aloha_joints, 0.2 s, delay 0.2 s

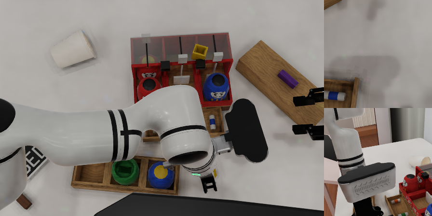R joints 10 68 72 66 -47 79 -98, 290 -225 202, 17 83 -52, 96 -26 -10, 45. L joints -74 -119 -32 -67 117 -61 -1, 240 -84 30, 2 -21 -98, -100 -10 0, 5. Camera 105 21 764, 36 -3 -93, -8 -100 0
[-1.287, -2.077, -0.554, -1.173, 2.039, -1.059, -0.014, 0.08, 0.167, 1.181, 1.253, 1.145, -0.827, 1.380, -1.706, 0.71]

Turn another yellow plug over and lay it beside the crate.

[-1.306, -2.080, -0.504, -1.144, 2.003, -1.007, -0.018, 0.00, 0.167, 1.180, 1.253, 1.146, -0.826, 1.378, -1.705, 0.72]
